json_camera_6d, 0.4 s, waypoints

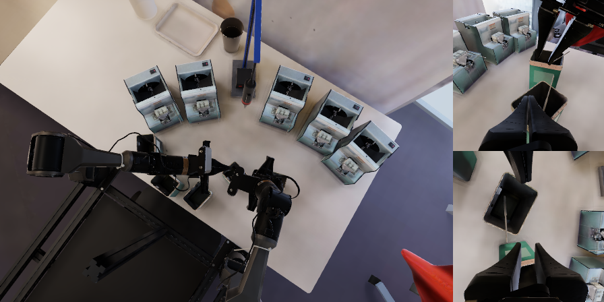R 89 83 806, -9 -15 98, 35 -93 -11, 15. L -1 56 825, 90 8 43, -2 99 -16, 0. Camera 989, 1 -17 -98
{"right": {"position": [0.089, 0.083, 0.806], "rotation": [-0.933, -0.335, -0.133, 0.350, -0.930, -0.112], "gripper": 0.015}, "left": {"position": [-0.001, 0.056, 0.825], "rotation": [0.435, -0.139, -0.890, -0.016, 0.987, -0.162], "gripper": 0.000}}

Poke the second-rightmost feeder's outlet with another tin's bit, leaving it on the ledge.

{"right": {"position": [0.075, 0.107, 0.804], "rotation": [-0.964, -0.218, -0.153, 0.226, -0.973, -0.035], "gripper": 0.015}, "left": {"position": [0.000, 0.056, 0.825], "rotation": [0.434, -0.139, -0.890, -0.017, 0.987, -0.163], "gripper": 0.000}}
